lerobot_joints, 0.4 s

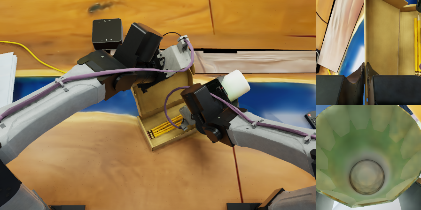R joints 38 91 45 -8 50 -94, 356 -225 131, 77 -36 -52, 63 56 54, 82. L joints -42 102 88 -31 1 31, 368 1 190, 52 -48 -71, -85 -38 -36, 2. Camera -7 1 729, 46 -1 -89, -1 -100 1
{"right_j1.pos": 38.4, "right_j2.pos": 90.8, "right_j3.pos": 45.0, "right_j4.pos": -8.1, "right_j5.pos": 49.5, "right_j6.pos": -94.2, "right_grip.pos": 94, "left_j1.pos": -41.7, "left_j2.pos": 102.2, "left_j3.pos": 88.1, "left_j4.pos": -30.9, "left_j5.pos": 0.7, "left_j6.pos": 31.5, "left_grip.pos": 3}

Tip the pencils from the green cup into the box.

{"right_j1.pos": 38.0, "right_j2.pos": 90.1, "right_j3.pos": 44.1, "right_j4.pos": -7.5, "right_j5.pos": 48.8, "right_j6.pos": -95.1, "right_grip.pos": 89, "left_j1.pos": -41.7, "left_j2.pos": 102.2, "left_j3.pos": 88.1, "left_j4.pos": -30.9, "left_j5.pos": 0.7, "left_j6.pos": 31.5, "left_grip.pos": 0}
